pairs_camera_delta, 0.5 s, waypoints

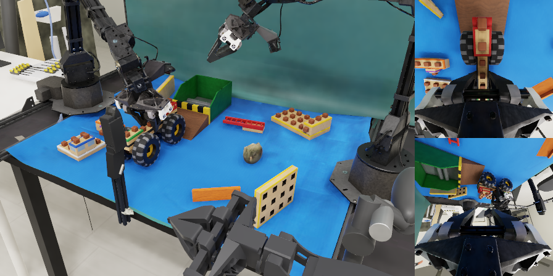R 14 -217 950, -63 67 40, -8 45 -89, 43. L -156 -33 979, 15 70 69, 88 23 -42, 31. Camera 546, 0 -86 -51

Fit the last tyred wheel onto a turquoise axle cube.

R: position x=+0 y=+0 z=+0 rotation rx=-0.2 ry=+0.0 rz=+0.3 grip=+1 | L: position x=+0 y=+2 z=+1 rotation rx=+0.0 ry=-0.3 rz=-0.1 grip=+16
